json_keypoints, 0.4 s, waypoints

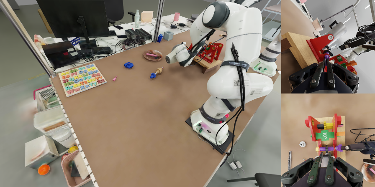R 445 -94 220, -7 -2 -100, 14 99 -3, 25. L 458 -1 125, -12 -99 1, -42 6 91, 9. Camera 4 1086 669, 47 -45 -76, -62 -78 7
{"right": {"points": [453.6, -91.0, 339.7, 442.3, -116.2, 220.8, 448.5, -71.4, 219.3]}, "left": {"points": [472.5, 117.8, 124.1, 452.3, -0.5, 138.2, 464.4, -2.1, 112.1]}}

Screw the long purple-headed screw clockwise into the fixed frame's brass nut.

{"right": {"points": [453.6, -91.0, 339.6, 442.4, -116.0, 220.7, 448.4, -71.7, 219.2]}, "left": {"points": [471.9, 116.0, 123.2, 451.3, -2.5, 129.9, 464.4, -3.9, 114.8]}}
